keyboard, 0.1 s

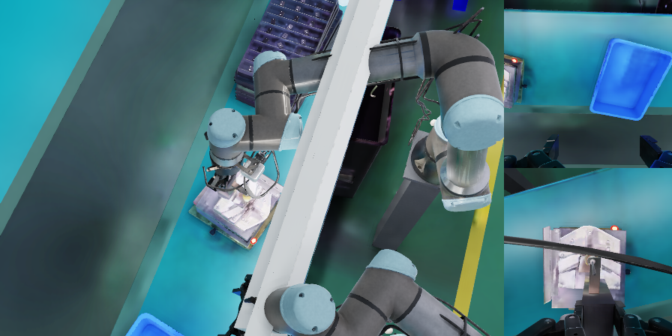R -60 1423 601, -3 100 6, -55 3 -83, 36. L -44 1241 232, -44 89 13, -30 -1 -95, 88. Camera 1660, 0 92 40, 100 0 0

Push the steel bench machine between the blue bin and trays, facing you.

R> s1 x35
